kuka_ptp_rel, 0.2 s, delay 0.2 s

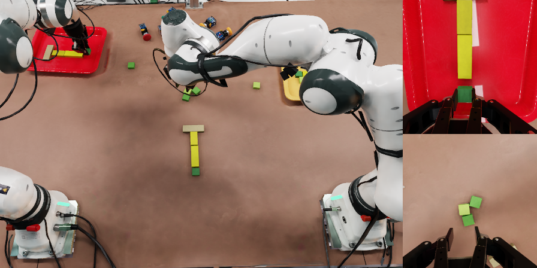R joints 46 44 8 -80 -7 125 87, 447 55 83, 1 -1 -100, -50 -87 0, 44. L joints -15 41 13 -93 -11 133 -82, 680 485 40, -1 0 -100, 100 -8 -1, 27. Camera -179 -14 1016, 41 0 -91, -2 -100 -1

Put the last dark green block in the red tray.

R: PTP_REL {A1 -0.60, A2 1.21, A3 0.50, A4 -1.03, A5 -0.74, A6 2.24, A7 -4.45}
R: GRIP(44.4)
L: PTP_REL {A1 0.19, A2 0.70, A3 -0.04, A4 0.23, A5 -0.23, A6 0.42, A7 0.28}
L: GRIP(0.0)
